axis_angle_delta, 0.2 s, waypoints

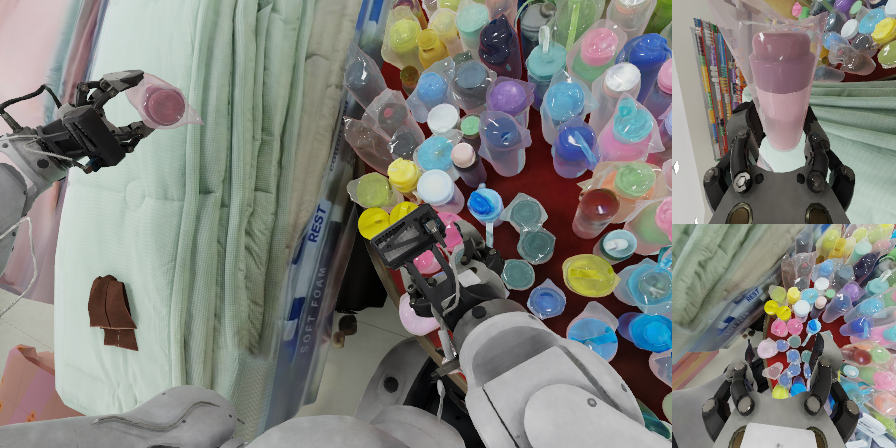R 363 42 449, 34 68 -65, 82 -55 -14, 83. L 423 469 590, 81 -31 -50, -57 -19 -80, 52. Camera 359 -92 977, -1 47 -88, 37 -82 -44

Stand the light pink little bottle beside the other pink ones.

right position: 0.4 3.3 1.5; rotation: 0.87 0.26 -0.41 8.4; gripper: 8.1
left position: 0.4 -2.3 -0.6; rotation: -0.01 -0.90 -0.43 5.6; gripper: 3.6
